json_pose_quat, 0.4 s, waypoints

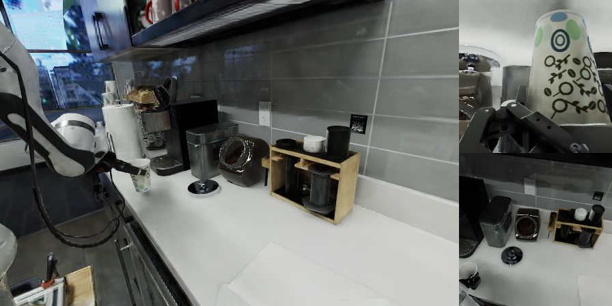R 365 402 109, 79 22 -58, -27 96 -1, 81. Camera 228 -463 445, 51 79 -34, 83 -56 -6
{"arm": {"position": [0.365, 0.402, 0.109], "rotation": [0.456, -0.124, 0.879, 0.062], "gripper": 0.081}}

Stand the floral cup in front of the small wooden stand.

{"arm": {"position": [0.440, 0.278, 0.108], "rotation": [0.459, 0.016, 0.888, -0.010], "gripper": 0.082}}
